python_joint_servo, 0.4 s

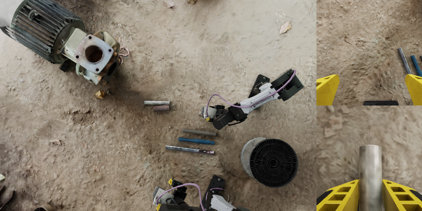R joints 59 89 39 -18 18 36, 199 -76 21, 45 14 -88, 33 -94 2, 30. L joints 12 76 98 -84 6 12, 272 352 311, 47 0 -88, -2 -100 -1, 94. Camera 422 111 1404, 4 -8 -100, -90 -43 0
right.servo_j([1.032, 1.558, 0.676, -0.312, 0.319, 0.634])
right.gripper.move(0.030)
left.servo_j([0.213, 1.330, 1.703, -1.460, 0.102, 0.215])
left.gripper.move(0.094)

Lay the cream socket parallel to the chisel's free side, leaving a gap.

right.servo_j([1.034, 1.549, 0.680, -0.303, 0.331, 0.640])
right.gripper.move(0.000)
